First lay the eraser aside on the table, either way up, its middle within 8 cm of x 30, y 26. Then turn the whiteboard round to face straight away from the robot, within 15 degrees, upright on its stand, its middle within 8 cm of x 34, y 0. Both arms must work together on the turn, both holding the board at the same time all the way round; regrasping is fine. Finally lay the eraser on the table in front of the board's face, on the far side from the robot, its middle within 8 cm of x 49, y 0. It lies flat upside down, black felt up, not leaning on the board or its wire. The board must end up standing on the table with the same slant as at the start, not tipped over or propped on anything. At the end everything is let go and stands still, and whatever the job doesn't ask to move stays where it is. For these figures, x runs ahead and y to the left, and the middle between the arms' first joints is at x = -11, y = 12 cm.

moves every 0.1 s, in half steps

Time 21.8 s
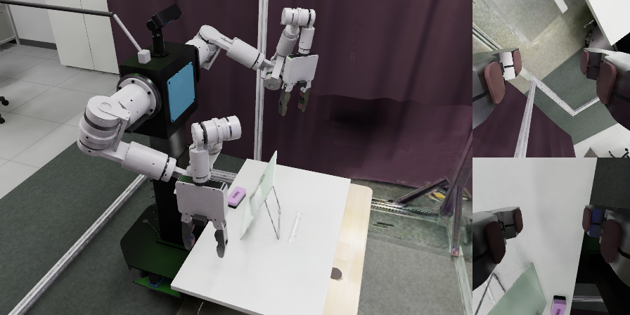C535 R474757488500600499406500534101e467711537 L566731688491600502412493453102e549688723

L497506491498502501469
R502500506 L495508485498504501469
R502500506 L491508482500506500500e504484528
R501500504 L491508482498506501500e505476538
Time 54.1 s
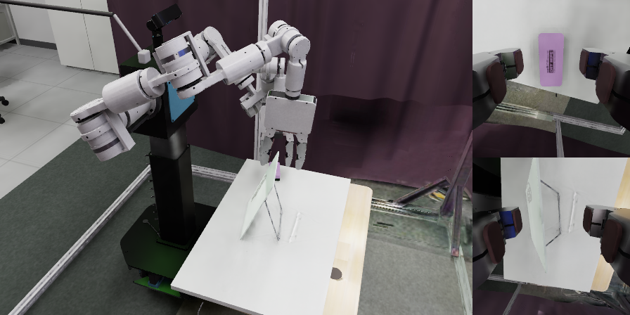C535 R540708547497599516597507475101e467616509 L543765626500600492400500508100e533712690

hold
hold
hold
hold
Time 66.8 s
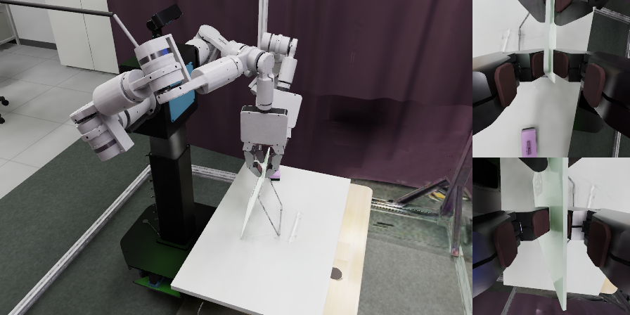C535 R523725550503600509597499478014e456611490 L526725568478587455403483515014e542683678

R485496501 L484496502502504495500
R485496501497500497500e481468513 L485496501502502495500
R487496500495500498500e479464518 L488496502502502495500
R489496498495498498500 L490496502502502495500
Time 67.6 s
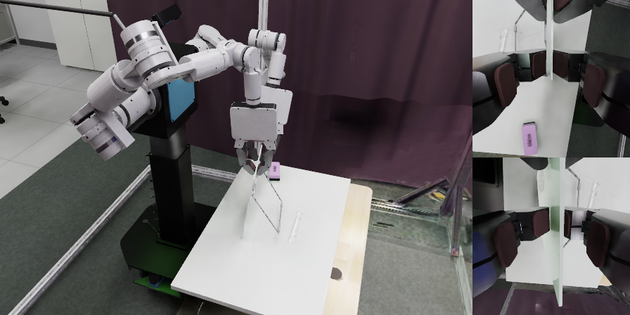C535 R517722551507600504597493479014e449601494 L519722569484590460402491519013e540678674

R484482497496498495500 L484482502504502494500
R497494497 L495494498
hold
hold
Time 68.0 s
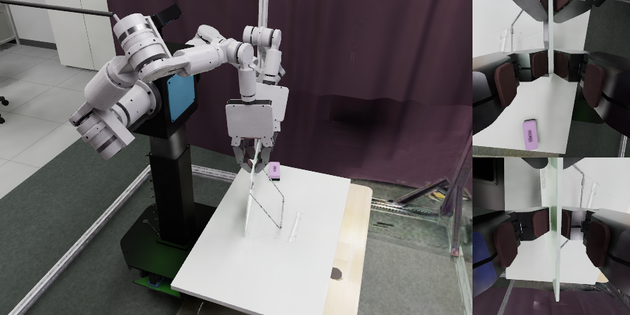C535 R515720551509600502598492480014e446597495 L518720569485591462402493520013e540675672

hold
R504500511498488501500 L498502511503490501500
R508500523499478503500 L494500524505478502500
R508500523501480502500 L492500520505482502500
R508502523500480500500 L492500520508482504500
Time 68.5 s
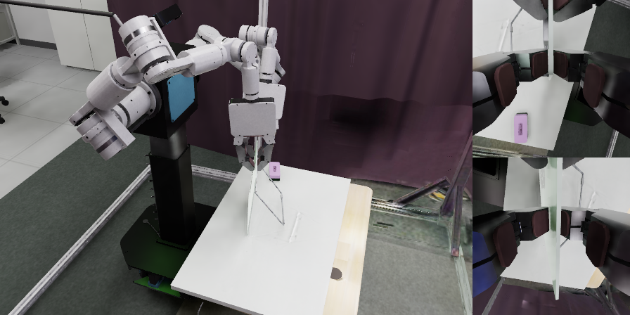C535 R517720554508600503599492494014e449599497 L517721573488592463401490505013e540675672

R511502524500476500500e514506516 L491500522508478504500
R507500521501480502500 L492500518505482502500
R507500521501480502500 L492500518506482504500
R509500524500474500500 L491500522506478504500
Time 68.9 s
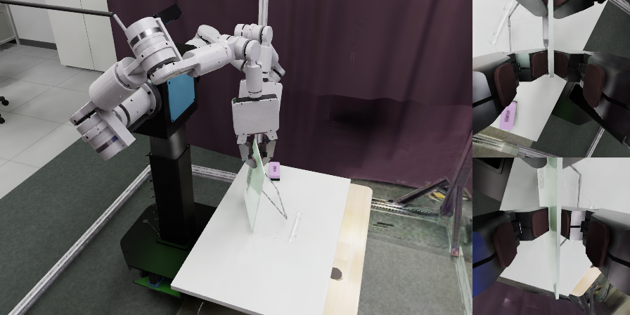C535 R519720559507600505599493511014e452601500 L515721578491594466402486488013e540675671

R506500521500480500500 L492500518503482503500
R506500521500480500500 L491500516504482505500
R509500524498474501500 L490500519506478506500
R507502521499480503500 L492500513506484504500
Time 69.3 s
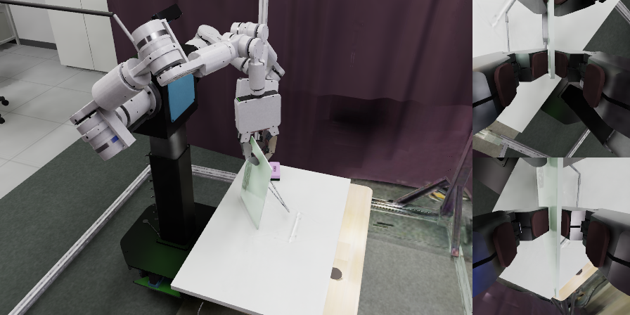C535 R520720564506600505596493528014e455603503 L513721582493595469405484473014e539674670

R506502521501480502500 L491500512504482505500
R507500525500472500500 L489500517505476507500
R505500519500480500500 L491500512504484505500
R506502521500480500500 L493498509505482507500
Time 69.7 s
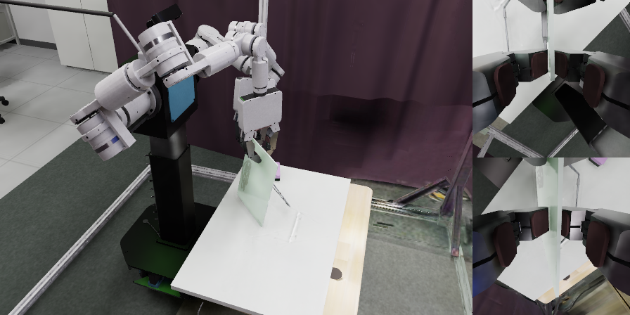C535 R522720568504600505590494544014e459606506 L511721585493596471411481458013e539674670

R507500525498470501500 L490500512505472509500
R504500516499482503500 L492500507502484506500
R504502518501482502500 L491500505502484506500
R506502523500470500500 L490500508503474509500
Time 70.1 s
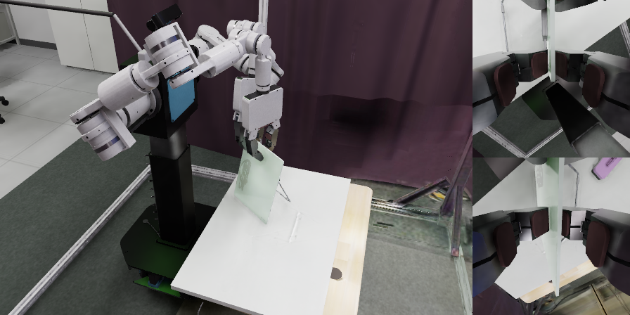C535 R523720571502600505580495560014e462609510 L510721586492596473422477442014e538674669

R506500523500468500500 L488500507502472510500
R504500524500468500500 L489500504502470510500
R504502522500466500500 L489500500502470512500
R505500519500466500500e521526516 L489500498500470513500
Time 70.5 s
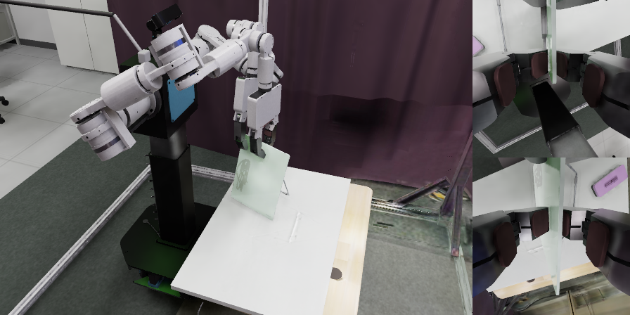C535 R524720576501600505562495578014e465612514 L507721587491596472440472425013e538676669

R504500516498468501500e521526516 L490500495500470511500e505500509
R500502519501468502500 L491500493500470511500e508498510
R501502515501468502500 L494500489500470511500
R502500510500468500500 L493500488498470511500
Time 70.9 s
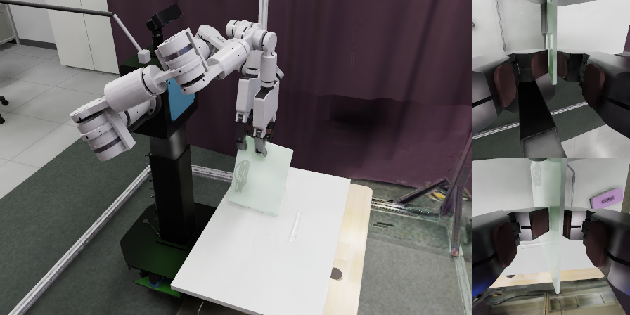C535 R525720578499600505541496591014e468616517 L505720585489594469462467413013e538677670

R501500508500468500500 L492500484496470512500
R500500506500468500500 L495500481495470510500
R499502504500484500500 L496500489498484505500
R500500500 Le507490508
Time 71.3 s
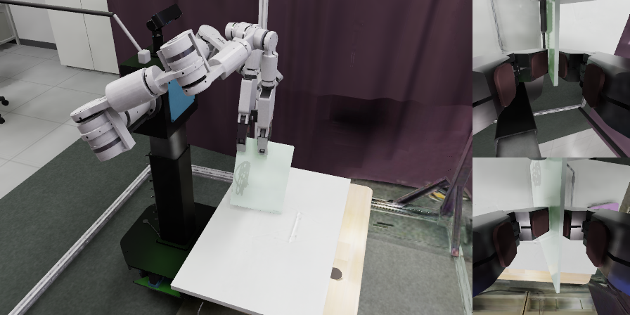C535 R525720579499600505525496597014e469618518 L504721582489593465479463409013e538679670

L500500500500500500527e510486509
Re508512497 L504498501502500499527
Re508514497 L499486503500500500507
R498502505 L497476503
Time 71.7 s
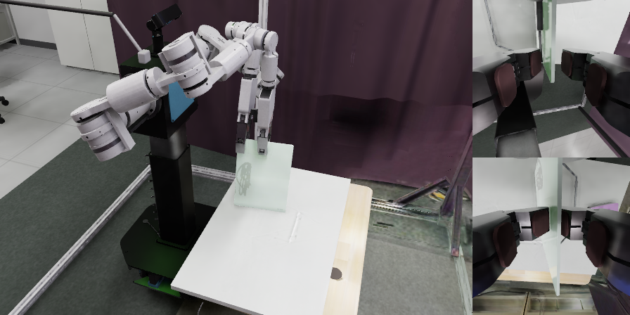C535 R525720580498600505525496597014e470619518 L504719582489593465478463409038e539677671

L497472503
L497472503
L498478501
L496480501
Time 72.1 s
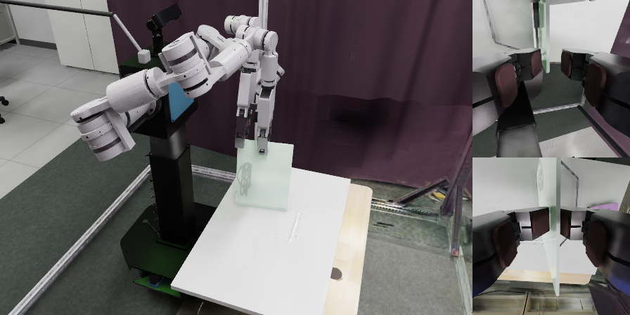C535 R525720580499600505525496597014e470619518 L503714583489593465478463410040e539673670

L496478501
L496478501
L499480503e505474502
Re506512498 L499482503e506474504
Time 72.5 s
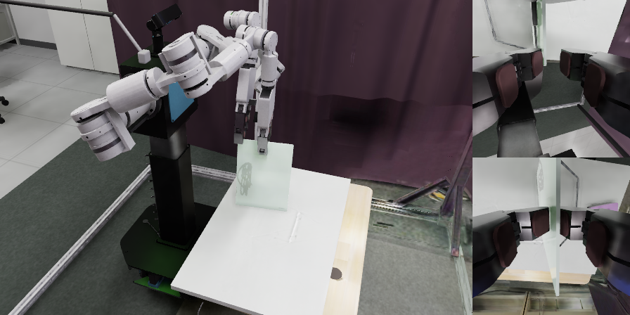C535 R526720580499600505525496597014e470620518 L502710584489593465478463410037e539669669

Re508514497 L499484503
L498488501
L498488501
L498488501
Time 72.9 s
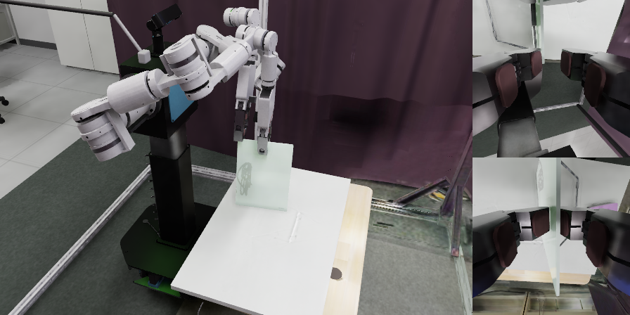C535 R525720580499600505525496597014e471621518 L502707584489593465478463410040e539667669

L498488501
L498490501
L501490502
L501492502
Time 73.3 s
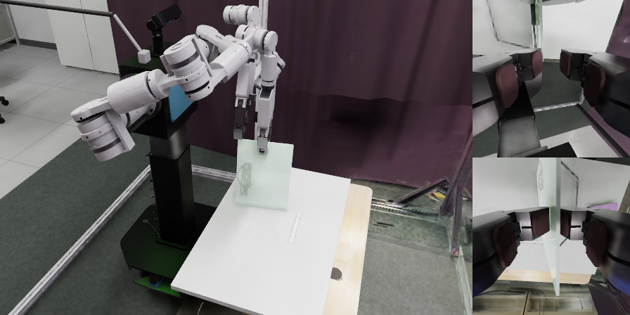C535 R525720580499600505525496597014e471621517 L502705584489593465478463410038e539665669

L498492501
L498494501
L498494501
Re506512498 L500494500
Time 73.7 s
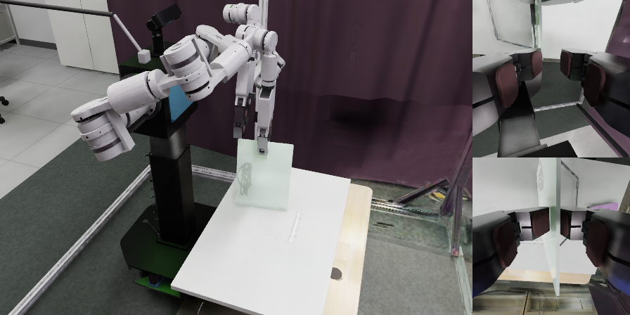C535 R525720580499600505525496597014e471621517 L502704584489593465478463410038e539664669

Re506512498 L500494500
L498494501
L498494501
L498494501
